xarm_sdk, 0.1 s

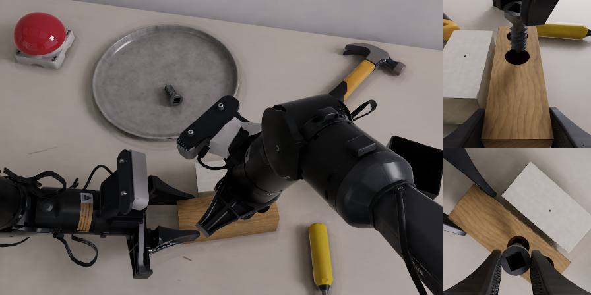R 332 -28 107, 14 25 -96, 84 -54 -2, 24. L 312 41 43, 30 -83 -48, -94 -34 1, 48. Camera 92 -52 632, 50 9 -86, 19 -98 0
right.set_servo_cartesian([332.1, -27.9, 106.6, -178.9, -16.5, 56.8])
right.set_gripper_position(204)
left.set_servo_cartesian([312.2, 40.8, 43.3, 178.5, -61.3, -68.5])
left.set_gripper_position(414)

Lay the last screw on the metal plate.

right.set_servo_cartesian([332.9, -27.8, 115.1, -179.5, -17.0, 57.5])
right.set_gripper_position(158)
left.set_servo_cartesian([312.5, 40.9, 43.3, 178.7, -61.3, -68.7])
left.set_gripper_position(43)
